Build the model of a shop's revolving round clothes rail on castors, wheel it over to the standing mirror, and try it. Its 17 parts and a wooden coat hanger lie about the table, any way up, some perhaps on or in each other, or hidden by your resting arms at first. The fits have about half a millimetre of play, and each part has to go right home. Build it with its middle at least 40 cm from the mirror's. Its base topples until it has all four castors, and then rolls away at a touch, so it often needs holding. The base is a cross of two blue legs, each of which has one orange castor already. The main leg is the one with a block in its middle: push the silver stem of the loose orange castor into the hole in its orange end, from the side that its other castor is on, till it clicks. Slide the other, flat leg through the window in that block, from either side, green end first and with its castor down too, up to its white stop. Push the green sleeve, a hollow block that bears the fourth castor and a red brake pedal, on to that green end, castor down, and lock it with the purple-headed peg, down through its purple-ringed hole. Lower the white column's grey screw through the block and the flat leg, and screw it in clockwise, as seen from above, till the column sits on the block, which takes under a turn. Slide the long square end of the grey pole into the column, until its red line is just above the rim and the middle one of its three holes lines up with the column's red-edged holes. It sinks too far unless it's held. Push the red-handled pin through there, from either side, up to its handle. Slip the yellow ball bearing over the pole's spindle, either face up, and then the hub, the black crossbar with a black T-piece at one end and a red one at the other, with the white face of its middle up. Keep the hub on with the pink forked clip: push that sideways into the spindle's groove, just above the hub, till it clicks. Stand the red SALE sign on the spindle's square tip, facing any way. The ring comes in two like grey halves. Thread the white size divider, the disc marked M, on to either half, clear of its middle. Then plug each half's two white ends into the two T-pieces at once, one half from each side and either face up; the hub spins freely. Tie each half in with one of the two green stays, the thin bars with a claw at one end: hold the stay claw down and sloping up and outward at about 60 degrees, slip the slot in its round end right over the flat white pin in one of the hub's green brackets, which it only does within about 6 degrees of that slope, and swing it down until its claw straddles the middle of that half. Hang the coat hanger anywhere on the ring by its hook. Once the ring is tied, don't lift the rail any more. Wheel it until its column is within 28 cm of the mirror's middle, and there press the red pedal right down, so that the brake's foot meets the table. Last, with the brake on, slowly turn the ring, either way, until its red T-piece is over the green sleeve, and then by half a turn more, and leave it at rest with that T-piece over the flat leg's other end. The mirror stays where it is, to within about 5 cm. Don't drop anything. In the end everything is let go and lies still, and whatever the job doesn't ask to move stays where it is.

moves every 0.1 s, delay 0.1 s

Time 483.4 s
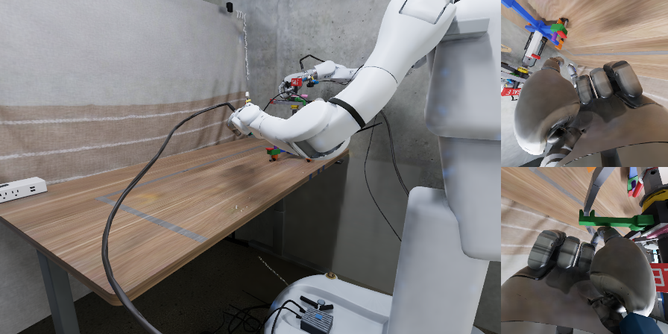C516 R545513613466590472589520458000e650484567 L506542533548565559423499564011e538524391

R508502502
R508502502500501502500
R508501502500502503500
R508501501500502503500e510507496
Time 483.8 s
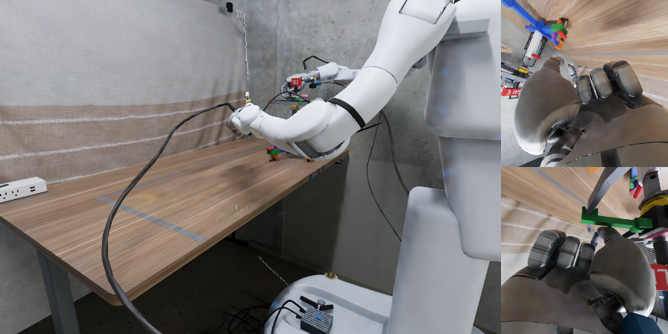C516 R548512614462589473587524456000e653484566 L506542533548565559423499564011e538524391

R508502501e507509496
R507501500499501502500
R507501500500501503500
R508502500500502502500
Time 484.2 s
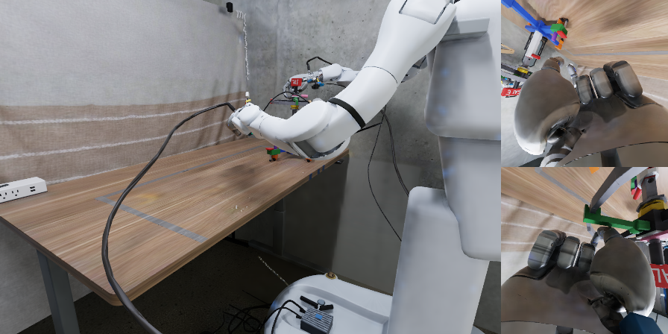C516 R550512615459587474585527455000e657486565 L506542533548565559423499564011e538524391

R508502500500502502500
R508502500e508507496
R509503499499501501500e506510495
R507500499499501503500
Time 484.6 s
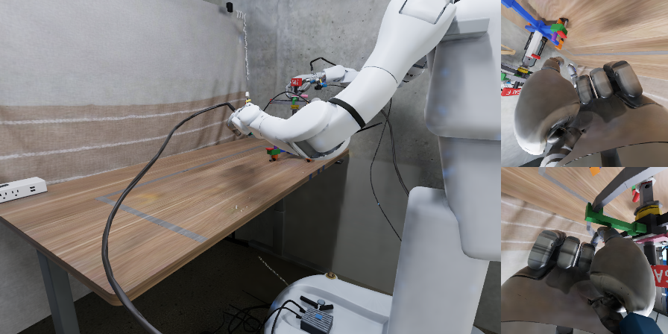C516 R553512615456587476583529453000e661486564 L506542533548565559423499564011e538524391

R507502499
R507502498500501501500
R508500499500502501500
R509502498500502501500e510510493
